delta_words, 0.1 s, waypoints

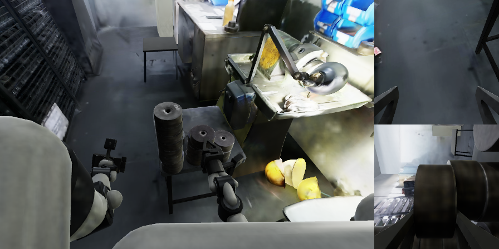R 94 538 453, -19 1 98, 1 100 -1, 41. L -316 724 505, -12 66 74, 98 18 0, 89. Base. Camera 723, 3 69 72, 100 -4 0

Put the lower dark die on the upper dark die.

R left 2 up 5 away 4 close 14 L right 0 tipaway 0 B500500500
